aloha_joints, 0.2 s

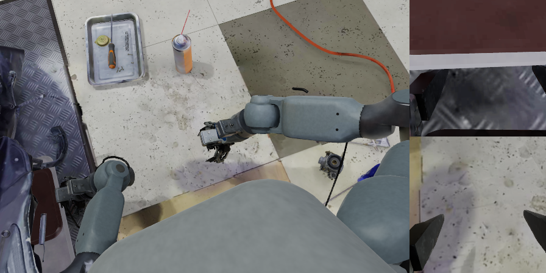R joints -25 37 -51 88 17 -14 -27, 395 -142 113, 19 48 -86, 98 -13 14, 85. L joints 45 -79 8 -51 -74 -35 -72, 450 339 27, 20 68 -70, 98 -17 12, 85. Camera 77 1 1209, 30 -14 -94, -42 -91 0
[0.778, -1.384, 0.136, -0.896, -1.296, -0.606, -1.261, 0.84, -0.434, 0.642, -0.893, 1.542, 0.304, -0.239, -0.472, 0.84]

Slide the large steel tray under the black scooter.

[0.763, -1.371, 0.141, -0.852, -1.279, -0.615, -1.246, 0.83, -0.434, 0.642, -0.893, 1.542, 0.304, -0.239, -0.472, 0.84]
